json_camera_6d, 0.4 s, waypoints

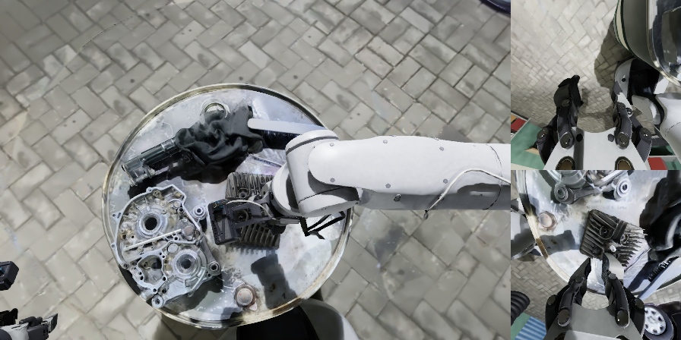R 11 89 644, -31 35 89, -24 -93 28, 19. L -392 273 579, -14 15 98, 98 -12 16, 53. Camera 765, -1 -29 -96
{"right": {"position": [0.011, 0.089, 0.644], "rotation": [-0.921, 0.131, -0.368, -0.243, -0.929, 0.279], "gripper": 0.019}, "left": {"position": [-0.392, 0.273, 0.579], "rotation": [-0.145, -0.981, 0.129, 0.979, -0.124, 0.158], "gripper": 0.053}}

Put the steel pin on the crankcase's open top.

{"right": {"position": [0.061, 0.083, 0.656], "rotation": [-0.923, 0.105, -0.370, -0.219, -0.935, 0.280], "gripper": 0.019}, "left": {"position": [-0.392, 0.273, 0.579], "rotation": [-0.146, -0.981, 0.128, 0.979, -0.125, 0.159], "gripper": 0.052}}
